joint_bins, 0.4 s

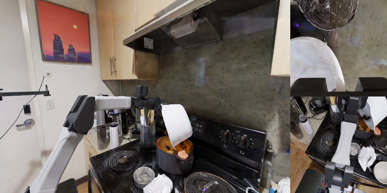R joints 1 122 116 -4 10 -91, 643 -58 374, 97 -15 -19, 20 3 98, 12. Camera 29 -444 530, 72 68 -14, 68 -73 -1

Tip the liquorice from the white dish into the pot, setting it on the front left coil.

133 119 120 140 140 104 0
